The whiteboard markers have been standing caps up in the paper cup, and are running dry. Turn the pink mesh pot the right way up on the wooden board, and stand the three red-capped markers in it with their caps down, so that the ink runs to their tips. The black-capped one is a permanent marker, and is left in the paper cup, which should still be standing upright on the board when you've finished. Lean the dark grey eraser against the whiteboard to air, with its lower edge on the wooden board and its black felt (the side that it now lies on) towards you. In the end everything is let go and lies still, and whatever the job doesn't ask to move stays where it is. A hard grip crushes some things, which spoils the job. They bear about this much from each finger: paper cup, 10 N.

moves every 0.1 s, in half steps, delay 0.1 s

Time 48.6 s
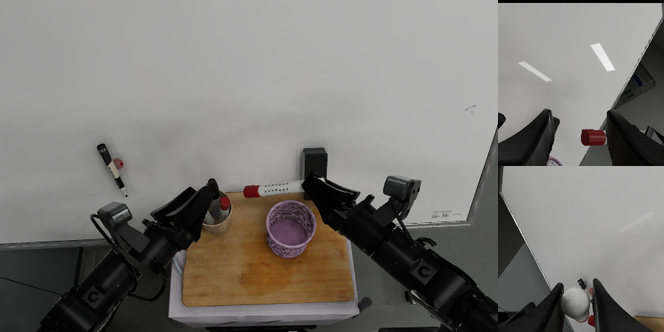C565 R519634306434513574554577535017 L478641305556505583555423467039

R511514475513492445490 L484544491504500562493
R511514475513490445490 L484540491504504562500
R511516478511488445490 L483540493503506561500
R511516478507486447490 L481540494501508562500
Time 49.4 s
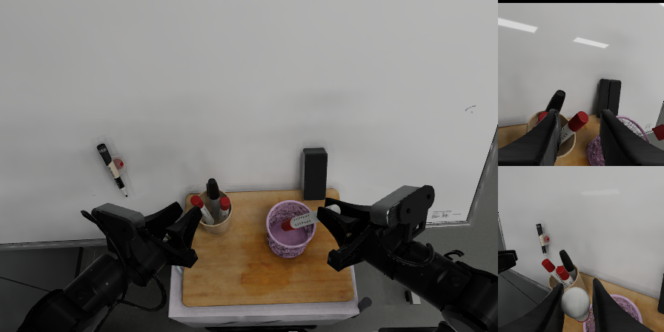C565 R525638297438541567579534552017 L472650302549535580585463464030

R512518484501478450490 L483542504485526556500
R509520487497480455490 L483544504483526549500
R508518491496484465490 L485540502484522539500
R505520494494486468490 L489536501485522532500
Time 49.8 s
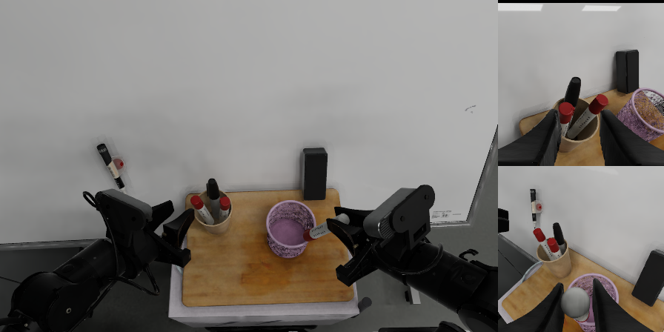C565 R528638293442553562578513562017 L469652302547550573588482455030

R505520494491484468490 L489536501483524528500
R504520495490484469490 L489534501483524528500
R502520494488484471490 L491532498485522524500
R502522494490486472490 L494530495485520517500
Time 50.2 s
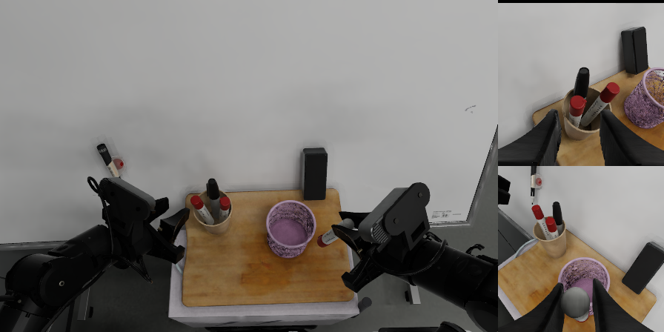C565 R530638291445562557573502568017 L467654304547559566585490448030

R500520497489490479490 L497528492487514512500
R497518500491494486490 L499524492488512508500
R497516503492498491490 L504524490489510506500
R495516503491498492490 L504524490488508505500
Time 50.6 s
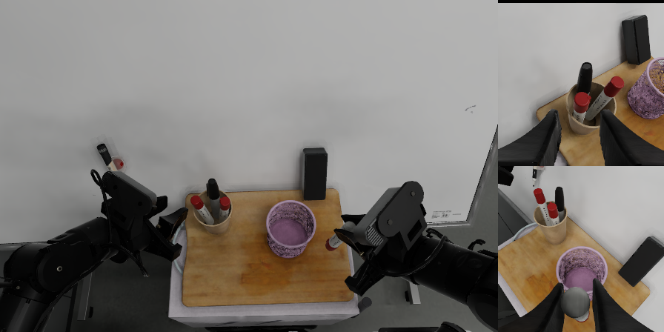C565 R531639290448566553570497572017 L466655304547562563583492445030

R495516503491500495490 L502524489489508506500
R495516503491500495490 L502524489488508505500
R496514502493500496490 L501520490490506505500
R497508500494500498490 L501512493495504503500
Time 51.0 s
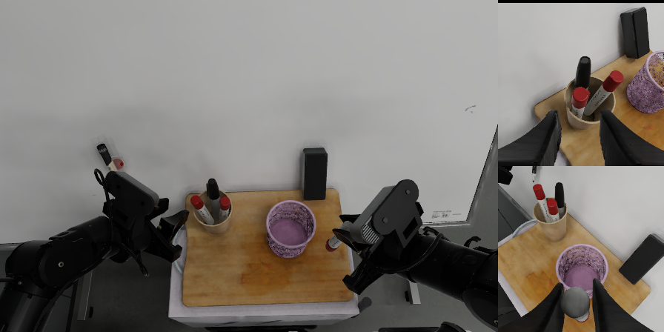C565 R530640291449568552569497572017 L466657304548565560582492443030

L501506496
hold
hold
hold
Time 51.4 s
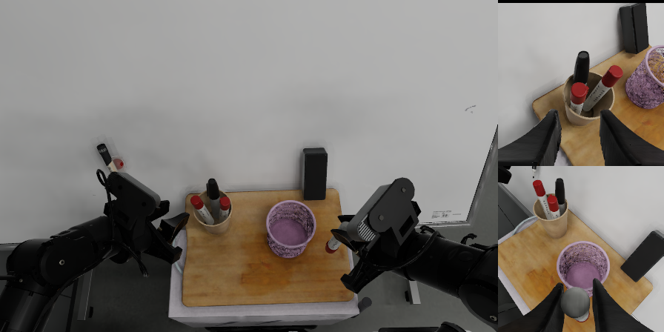C565 R530641291449570551569498572017 L466658303548566558581491443030

R490498505500500497490 L503506505
R479496511500498494490 L506510511497500500500
R456494525502498489490 L516520522
R440494535505498486490 L522526533497498500500
R445496532505498486490 L520522531
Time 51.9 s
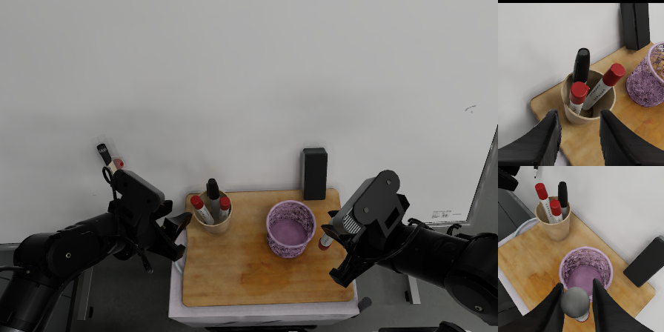C565 R525640293451572549568497573017 L468660305548568556581491442030

R441500534509502487490 L519524530
R437502535512502489490 L520526528
R440502535514504491490 L519526527
R452522530515502495490 L516522522
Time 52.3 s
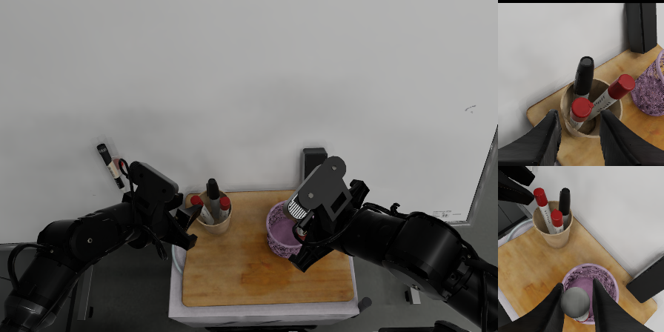C565 R514643298457576549567490574017 L471665309547569555581490442030

R465542525515502498490 L514516518
R477542517514502499490 L511512512
R491556511511500499490 L506506508
R500562506510500501490 L505502504
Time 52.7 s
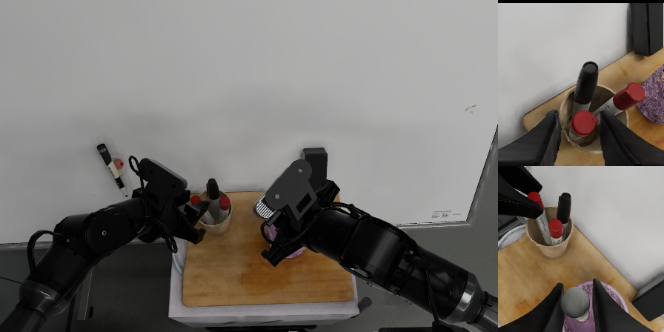C565 R507651301460576552568487572017 L473668312547569555582490443030

R505564504510498501490 L503500503
R503564503508498499490
R502562501508496499490
R503550500508496499490
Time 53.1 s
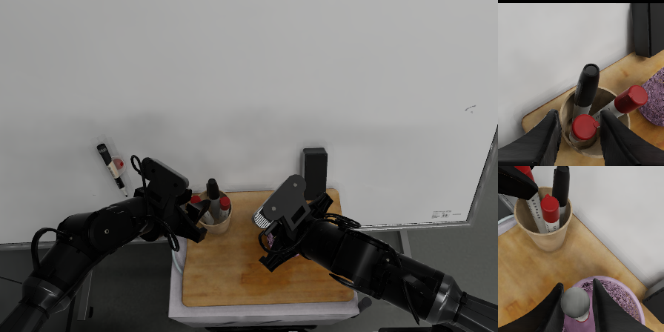C565 R507663302461576552569486571017 L474669313547569555582490443030

R503538500509496502490
R503520500509496502490
R503508500508496499490 L500496500
R504498498508496499490 L500488500503500500479
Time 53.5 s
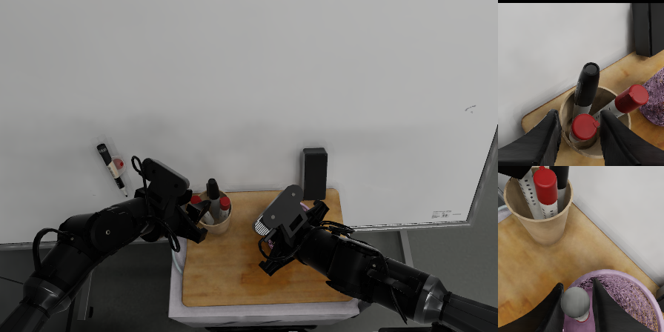C565 R507671302461575553569486571017 L474669313547568556582490443030

R506494500508496499490 L500480500501500498479
R506492500508494499490 L500452500501502498489
R506492500507494498490 L500426500500502500490
R507490498507496498490 L498434499500502500490
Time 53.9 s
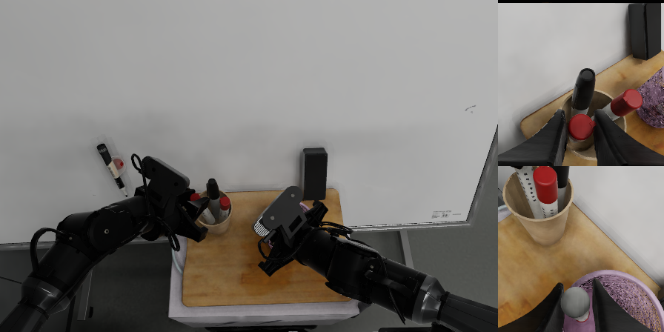C565 R507672302460575553569486571017 L475666313548568556581490442019

R508488497507496498518 L493432496500500503490
R510488495506498500518 L491426495
R510486495506498500513 L490410496
R507490495 L489430498
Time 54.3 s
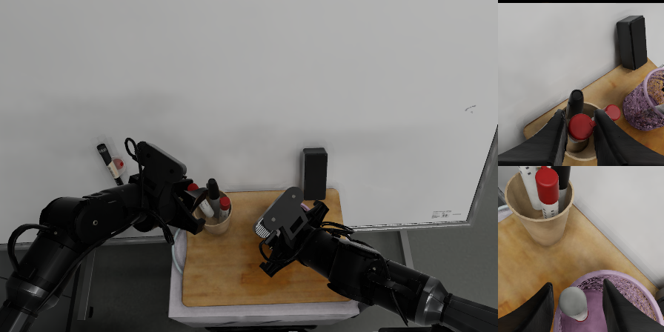C565 R507671302460574554568485572033 L475654313549568555580490441019

R512482489 L489430498
R519474485502500501500 L489424498500496500490
R523466480502502504500 L487412499
R525458477501506514500 L489416501501488496490
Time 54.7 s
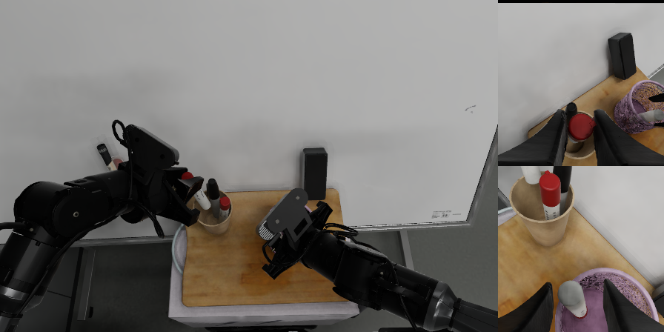C565 R508668301459573555568485571033 L475642312549567556580490441019

R527452476500508521500 L492424503504482493490
R524454481498512533500 L496448507506474484490
R519458487497516540500 L502464510510468477490
R515462495496516547500 L505472512515466468490
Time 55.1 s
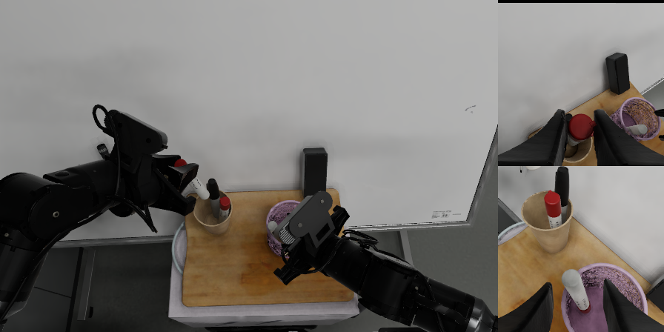C565 R512661297452567557573494568033 L474631312547564561585486448019

R510460501496516550500 L505474515519464463490
R509456502498514551500 L505476518520468459490
R507456501495514551500 L507474519520470456490
R507456501495514551500 L507472519521474455490
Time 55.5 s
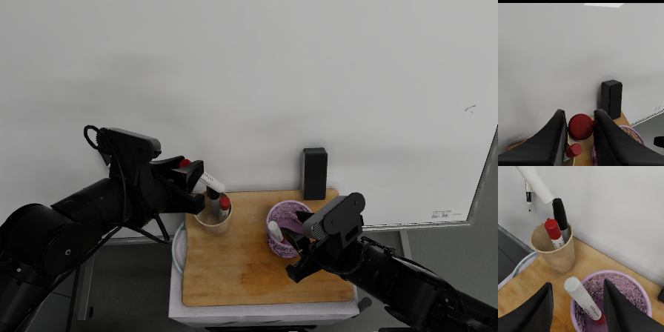C565 R514656297442555561578515561033 L476631313546552572589472463019

R506456502493512553500 L510470519522476453490
R506458502493512553500 L510468519521480452490
R506456505495510551500 L511466518522484450490
R506456505492510552512 L512466516521488449490
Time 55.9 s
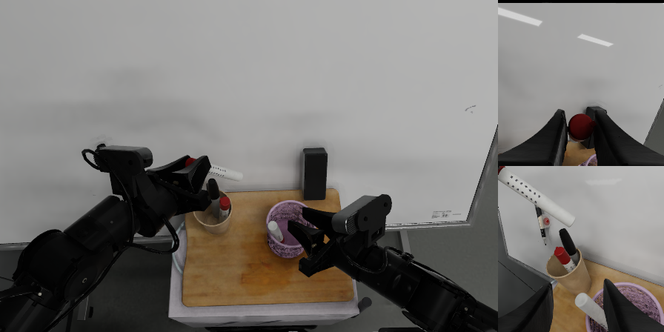C565 R516651297435541564576538553033 L478631314547537580584453472019

R506456505491510553512 L514464512521492449490
R508458507489508555506 L515464510519496448490
R509458508488508556500 L516464509519500448490
R509458508488506556500 L517464507515504447490
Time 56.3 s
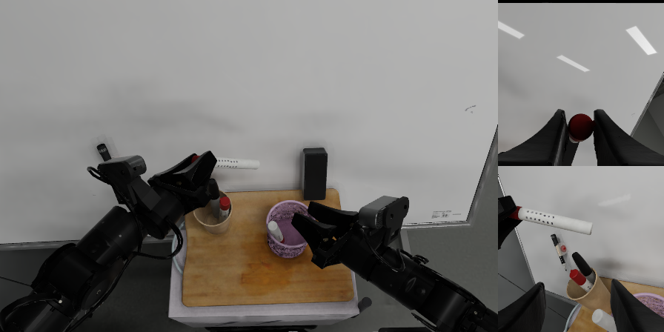C565 R518646299431527567567560544044 L481631316550521584570434475019

R511456509488504556500 L519466506512508444490
R509458511489502555500 L523470504509514447490
R508460509491500553500 L526478504507518450490
R508462509489500552500 L526482501501522453490
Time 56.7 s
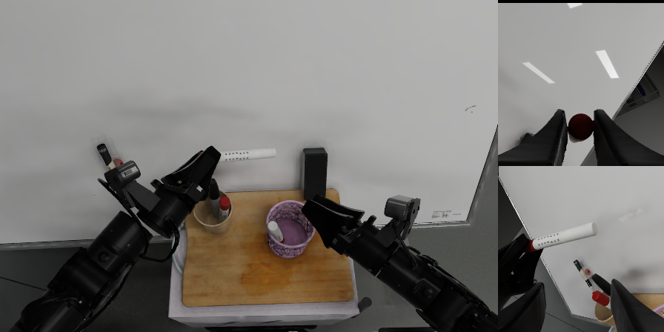C565 R520641301429513570549580535044 L483630317554505584547416474019

R511464512486498552500 L524484500500524455490
R505474510491498537500 L520482496502520467490
R505478510491498535500 L518484495501520472490
R504484511491498529500 L517484496498518475490
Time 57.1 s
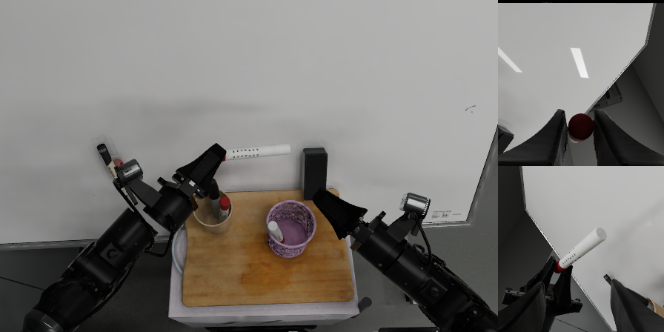C565 R522636302428500570528591530044 L485630318560495580526407475019

R508484515487498533500 L517488496495520472490
R506484511490498526500 L512488495499516480490
R505486510493498526500 L511488494499516480490
R506486511493496526500 L512488495497518479490
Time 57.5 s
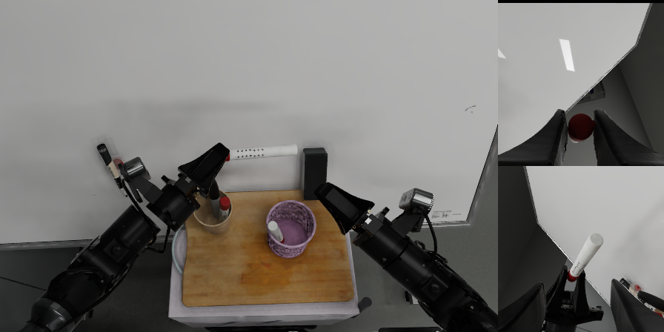C565 R523635303429494570515596524044 L487631318565492576514403478019

R506488511492498525500 L510490495497516479490
R505488510494498522500 L508488494499514483490
R503490508497498516500 L507488492501512487490
R503492508497500513500 L505486494501508490490
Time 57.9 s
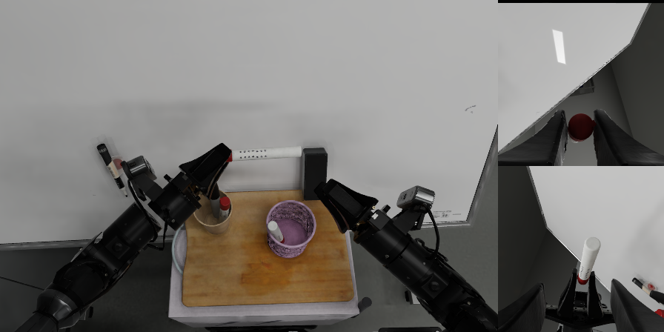C565 R524634304428490569506598521044 L488631318568489573504402481019

R502492507498500509500 L504486495504506493490
R502494504499500507500 L504486495504504495490
R502494504499500507500 L503486497504504495490
R502494504 L501486496504504495490
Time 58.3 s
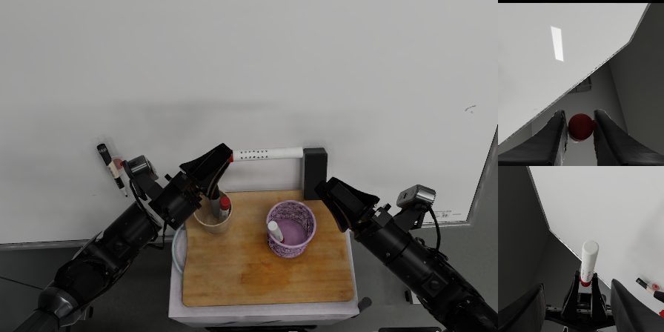C565 R524633305429489569504598520044 L489631318569489572503402482019

R502494504 L501486496504504495490
R502496504 L501490498
R502498504 L500492500
L500496500
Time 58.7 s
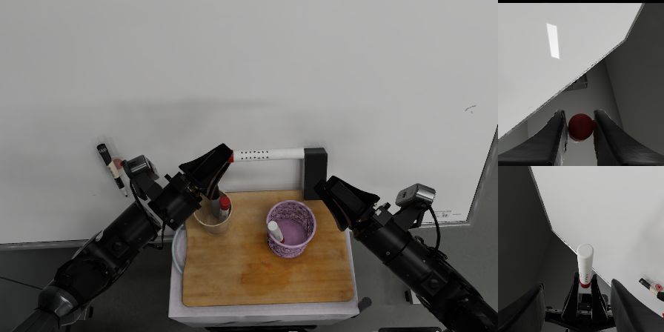C565 R524633305429488569502598520044 L489630317570486570500402481019

L500496500
hold
hold
hold
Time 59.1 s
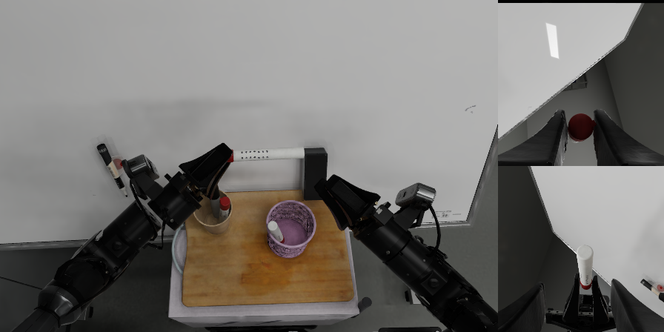C565 R524633305429487569501598519044 L489630318570486570500402480019

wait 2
R495498506
R491498511
R476492527501498498500
R466484539
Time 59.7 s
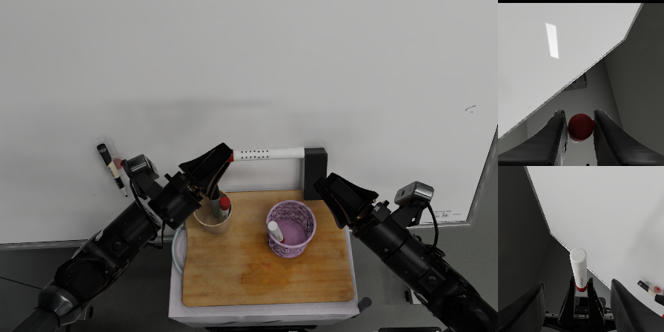C565 R524634307430489570502598518044 L489630318570486570500402480019

R455478545506496500500
R449478546506496500500
R454476537506496500500
R459476528506498502500
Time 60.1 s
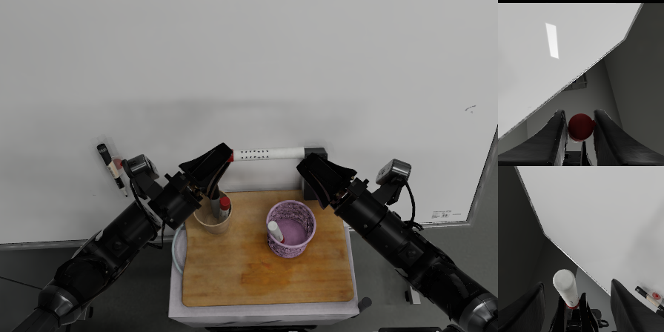C565 R517634316428491569504599517044 L489630318570486570500402480019

R471476515506498502500
R481476507506498502500
R490478499506498502500
R494478495506498502500
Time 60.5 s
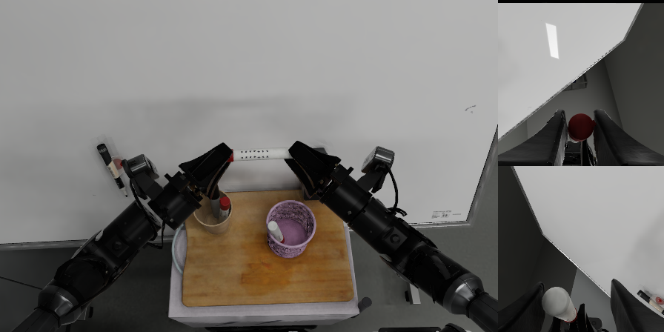C565 R512634319428491569504599516044 L489630318570486570500402480019

R495480493506498502500
R495480490506498502500
R495480490507498501465
R495480490507496501465
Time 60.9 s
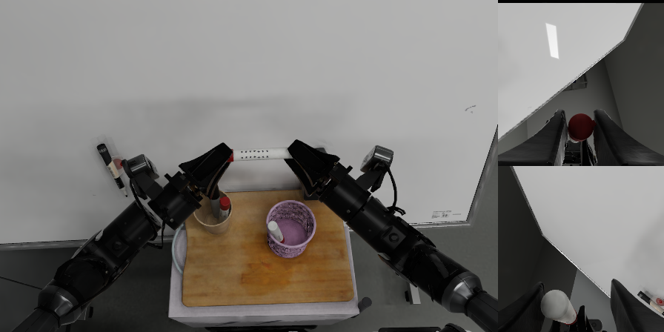C565 R512633320429491569503599517038 L489630318570486570501402480019

R498486493504498501478
R498498493501498498493 L501496498
R498498493501498498493 L501496498
R498498496500498497493 L500496500
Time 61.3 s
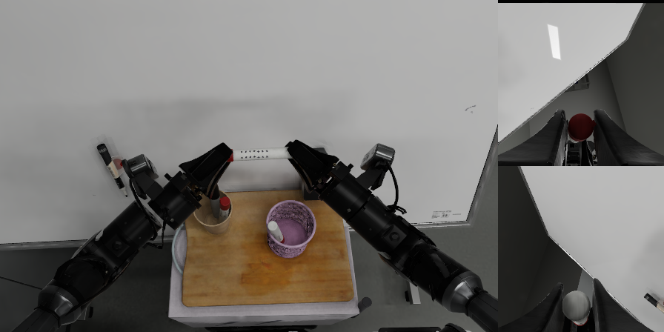C565 R512631320428488569502598519017 L489630318570487571502402480019

L497498497
L495500496
R500502497 L486506485500498503523
R500502497501500498490 L479510476503496508523
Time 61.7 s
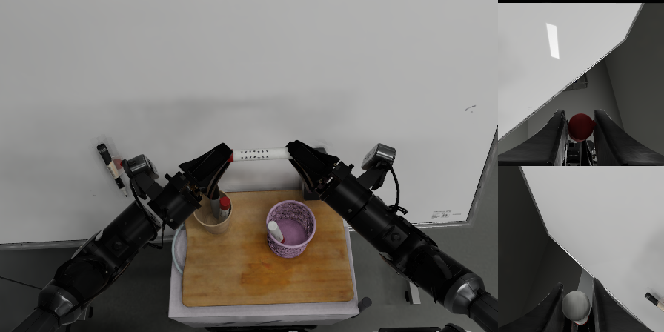C565 R512631319428489569502598518017 L489630317570486570500402480022

R508502491505506491490 L474520469507490519516
R516498488508510485490 L477538469509486532500
R529500483512516474490 L479550476510482543500
R537502479516520466490 L482558481510478552500
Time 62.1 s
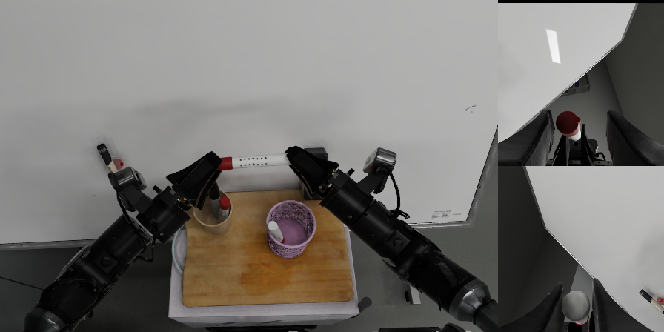C565 R512631316428491568509597523017 L484630313567487573507403476041

R539504473517520462490 L488562484509480556500
R538506472517518459490 L488564487508482558500
R537510474516514455490 L487562491508484558500
R534512474514512454490 L488562489507488559500
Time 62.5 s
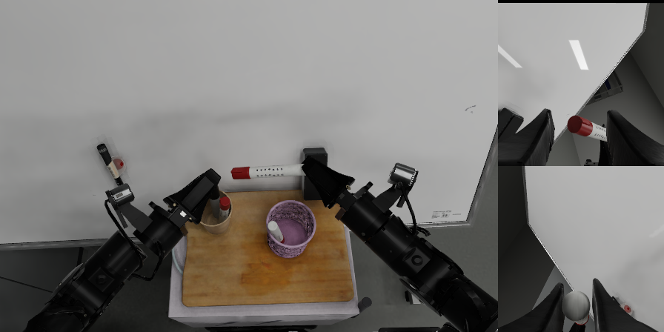C565 R518630311433498574532589531017 L482635309563497578533410470041

R529516473513510452490 L489562491505492561500
R527514473512506450490 L491560489505494561500
R522512474511502451490 L492552491505496561488
R521510476511500451490 L492550491507500565488
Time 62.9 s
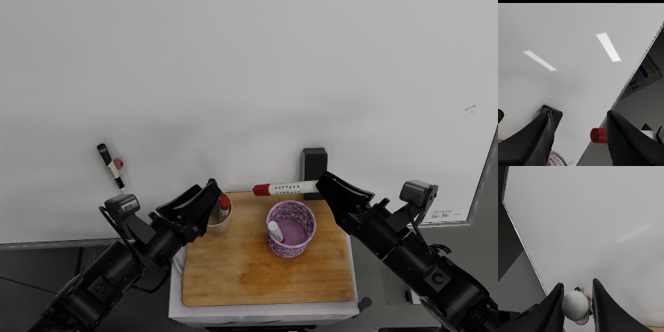C565 R524633306437510577555575536017 L481642307559511580556423469039

R517510478510496450490 L492546493506502563493
R516512479509494447490 L492544493503504564500
R512514481507490447490 L492542493504506565500
R509516481504488450490 L491542495503508566500
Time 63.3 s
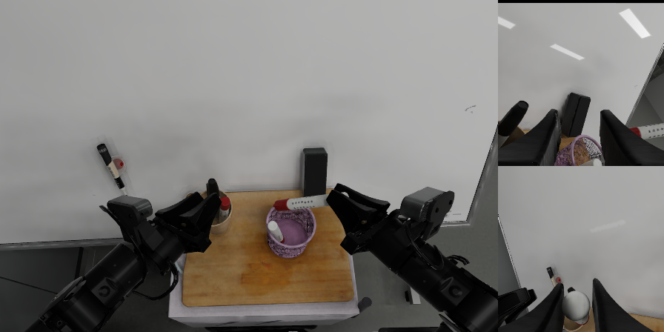C565 R528634301440522577573554541017 L481646305555525580574441467030

R504518480501484450490 L491544498502512568500
R503518481500484452490 L491546498499514568500
R500518484498482451490 L494548498496516568500
R501518487496482454490 L494548498494516567500
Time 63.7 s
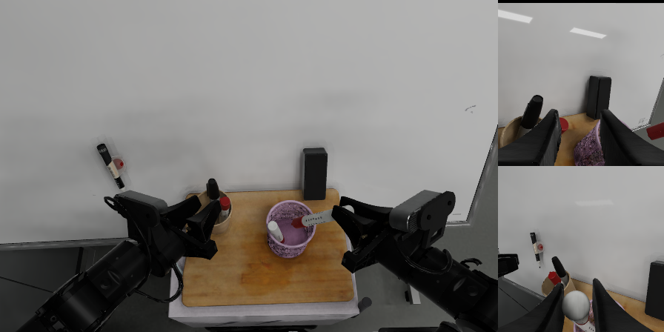C565 R530636297441537572581532549017 L480648303551539576585463462030

R498518485494478455490 L494544500494518564500
R493524486491478455490 L492542501494518564500
R493524496491484468490 L490536502496514550500
R491524498491486471490 L489536501495514549500
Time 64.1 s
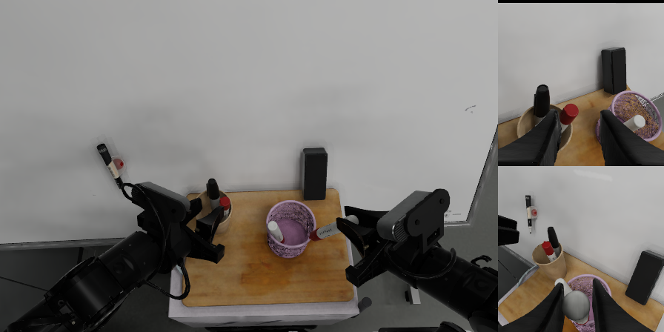C565 R531637293443551565580513559017 L481651303546554570588483455030

R490524496490482469490 L487536502493516550500
R490522496488484474490 L489534501493516547500
R490522494488482474490 L487532502493516547500
R491522495486482474490 L486532501494516546500
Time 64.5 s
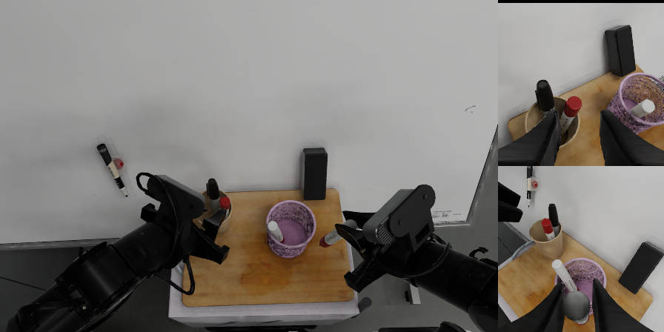C565 R531638292446560559575502566017 L482653303541564565586495450030

R491520498487486478490 L484530500494514540500
R491520498488490484490 L482528500497510534500
R492516501489496491490 L482526500497506527500
R492514501491498495490 L480524501499504523500
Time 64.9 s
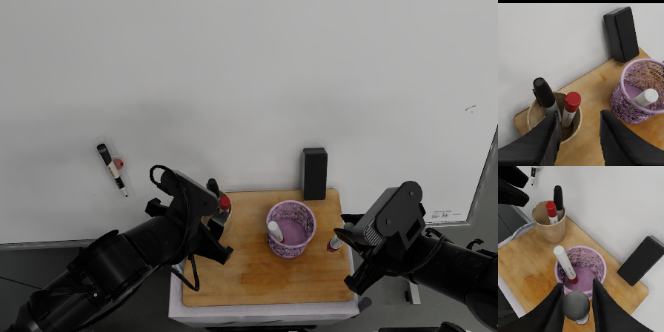C565 R531639291448567553570496572017 L483654302538570561584502445030

R492514501491500498490 L477522501500504521500
R493514502491500498490 L477520501500504521500
R493514502491500498490 L482518503501502517500
R493512502493500499490 L486512504502502513500
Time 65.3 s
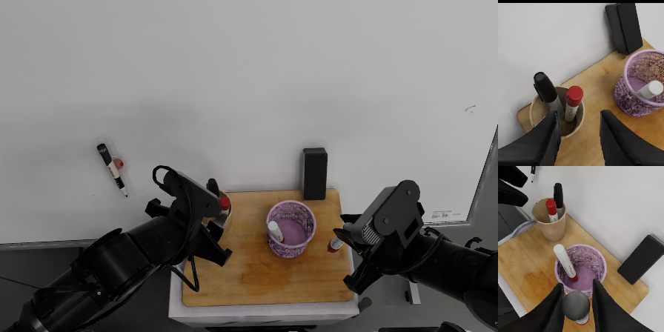C565 R531640291449568553569496572017 L482656302535572559582506444030

R494506500 L492504503502500507500
L494504500
hold
hold
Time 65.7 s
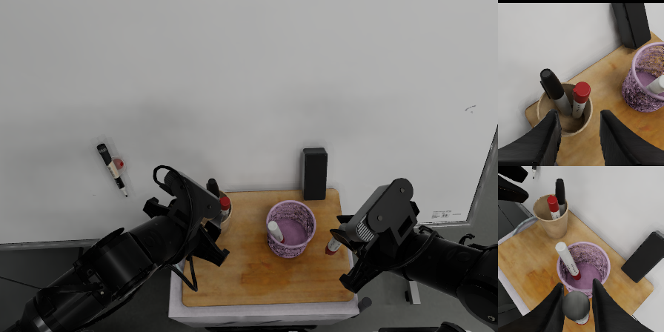C565 R530641291449570551569498572017 L480657303533573560582510443030

hold
hold
R495498512497500500490 L505506504
R489496522496502499490 L508512509
R473494543490502499490 L514524520
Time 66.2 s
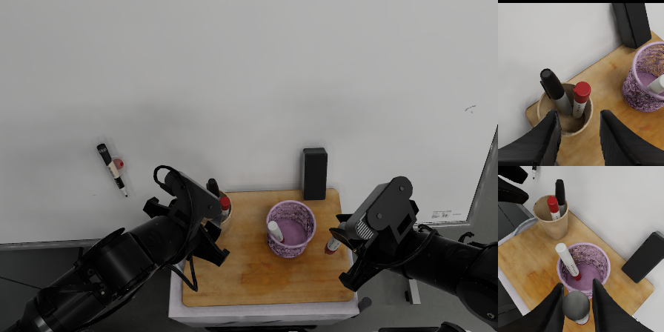C565 R529641292449570550569499572017 L481657303532573560582510443030

R464492559486502501490 L520532528503502497500
R467494556486500504490 L520528528
R465502557488498505490 L517528529
R461508559488498508490 L518528531
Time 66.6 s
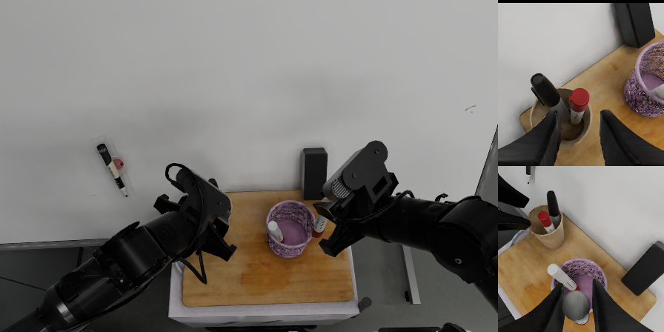C565 R524641302450574545570504571017 L483662306532574559581510443030

R464506553491498508490 L515526529
R470528543493498508490 L513520525
R477546533498498509490 L510514522
R484544521501498508490 L508508518
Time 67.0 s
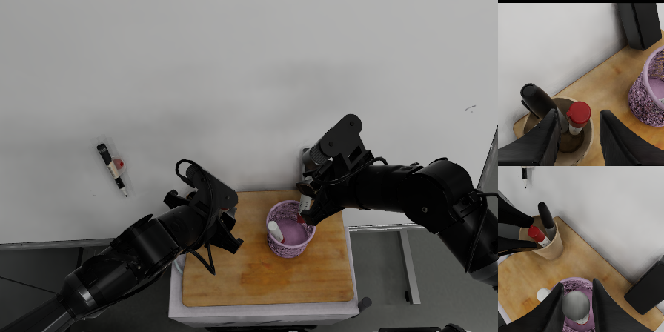C565 R518646311448576540569510571017 L486667310533574559581510442030

R491558508499500507490 L505504512
R497566497 L503500508
R500568494 L502498507
R501568493 L500496506
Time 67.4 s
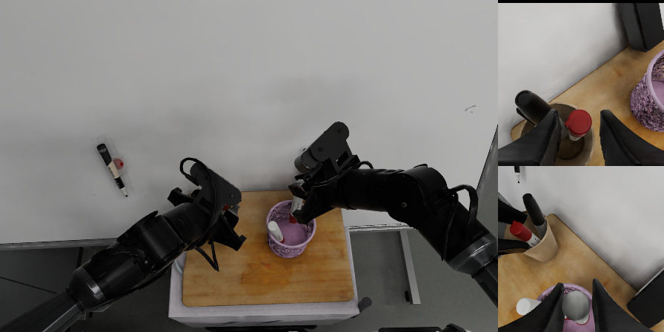C565 R517657313447576539569512572017 L487669311533574559581511442030

R501566493 L500496506
R501554493 L499494504
R502542491 L499494504
R501524490 L500494503
